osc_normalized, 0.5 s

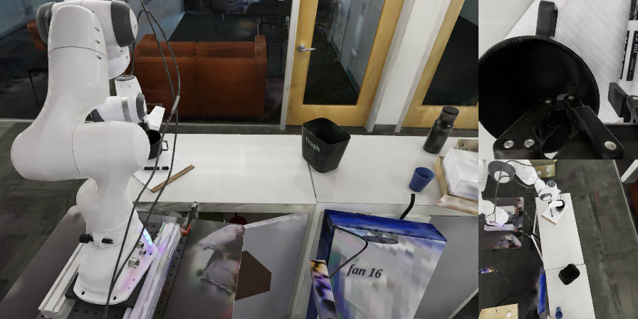R 552 182 74, 5 0 -100, -99 -16 -5, 41. Camera -440 -385 912, 76 12 -64, 15 -99 0

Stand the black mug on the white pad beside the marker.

[-0.003, -0.001, 0.272, 0.002, 0.003, 0.002, -0.75]
